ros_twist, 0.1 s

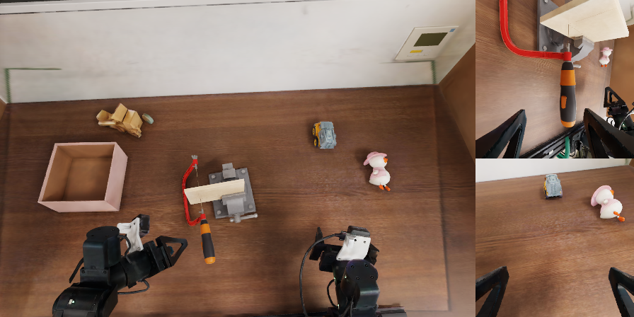R 211 -275 117, 87 -15 -48, -19 -98 -3, 100. L 195 127 155, 44 -64 -64, 12 -66 74, 60. Camera 73 -21 868, 44 -1 -90, -5 -100 -1

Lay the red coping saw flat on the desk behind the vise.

right_twist: {linear: {x: 0.000, y: 0.000, z: 0.000}, angular: {x: 0.00, y: 0.00, z: 0.00}}
right_gripper: {position: 0.100}
left_twist: {linear: {x: 0.004, y: -0.001, z: 0.009}, angular: {x: 0.01, y: -0.04, z: -0.01}}
left_gripper: {position: 0.060}
